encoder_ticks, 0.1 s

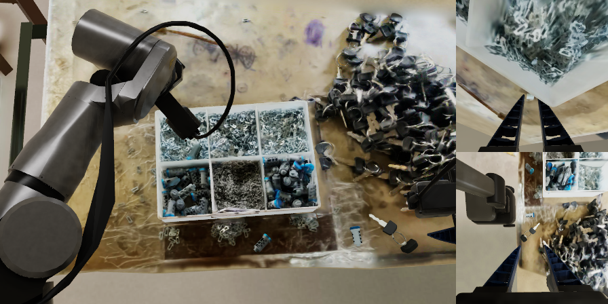R joints -105 -105 90 -111 58 -79 27, 310 -300 125, -1 26 -97, 100 3 0, 49. L joints -101 28 -93 -34 -73 -69 23, 583 122 17, 22 -3 -98, -62 77 -16, 26. Camera 203 11 830, 30 -2 -95, -6 -100 0
854,858,3067,787,2706,1146,2352,49,898,2369,986,1658,1213,1262,2305,26

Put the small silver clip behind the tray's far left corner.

854,858,3067,787,2706,1146,2352,50,860,2435,985,1553,1212,1245,2259,29
